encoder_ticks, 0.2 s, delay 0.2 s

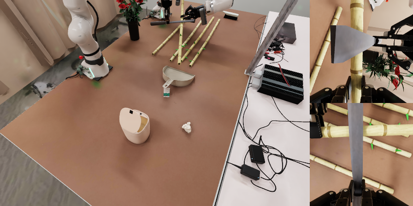R joints 34 7 26 -120 -2 133 39, 304 -8 225, 6 12 -99, 37 -93 -9, 17. L joints -15 45 -19 -79 -36 75 34, 376 100 225, -88 -31 -37, -29 -27 92, 20. Camera 817 -1084 770, -32 52 -79, 87 49 -3
2433,2131,2339,688,2022,3566,2495,17,1879,2555,1832,1144,1635,2897,2433,20

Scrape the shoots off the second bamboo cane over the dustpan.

2442,2143,2339,708,2000,3560,2517,0,1879,2555,1832,1144,1635,2897,2433,0
